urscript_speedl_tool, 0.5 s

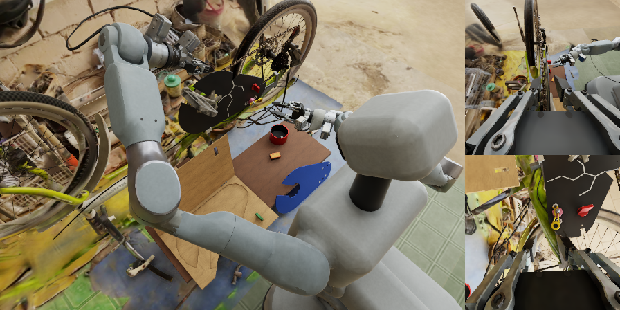R 168 932 837, -94 3 35, 3 -98 18, 42. L -76 622 723, 58 65 50, 65 0 -76, 27. Camera 1436, 0 84 55, 100 0 0

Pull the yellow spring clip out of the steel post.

speedl(in_tool([0.009, 0.030, 0.016, -0.12, 0.04, -0.11]), a=5) # right
rq_move(149) # right
speedl(in_tool([0.000, 0.002, 0.001, 0.00, 0.00, 0.00]), a=5) # left
rq_move(190) # left
